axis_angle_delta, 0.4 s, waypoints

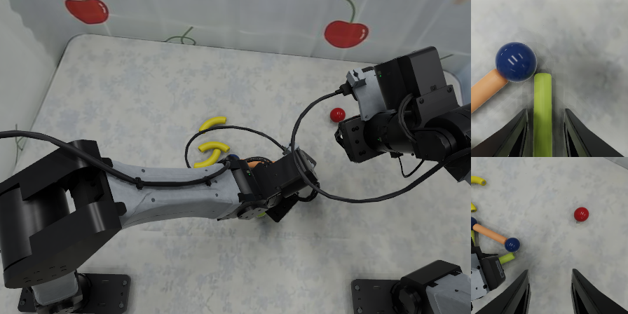R 269 -191 170, 45 20 -87, 39 -92 0, 42. L 209 -78 22, 34 -32 -89, -69 -72 0, 37. Camera -11 2 696, 40 2 -92, 2 -100 -1

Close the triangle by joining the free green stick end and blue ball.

right gripper: 4.2
left position: -0.1 0.2 -0.3; rotation: 0.76 0.37 -0.54 0.3; gripper: 3.7
